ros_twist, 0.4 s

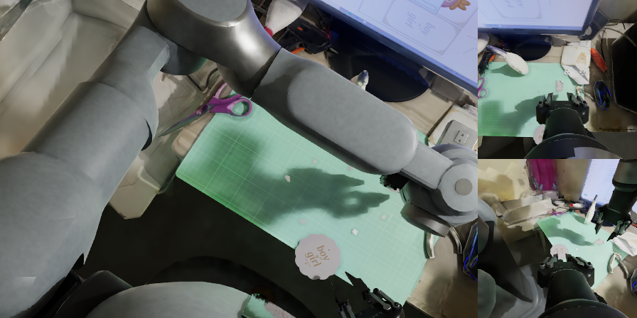R 204 -79 62, 37 63 -68, 86 -51 0, 24. L 393 -93 62, 23 0 -97, 2 -100 0, 47. Camera 84 40 1016, 21 13 -97, 53 -85 0

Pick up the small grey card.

right_twist: {linear: {x: 0.000, y: 0.000, z: 0.000}, angular: {x: 0.00, y: 0.00, z: 0.00}}
right_gripper: {position: 0.024}
left_twist: {linear: {x: 0.024, y: 0.003, z: -0.087}, angular: {x: 0.00, y: 0.00, z: 0.00}}
left_gripper: {position: 0.046}
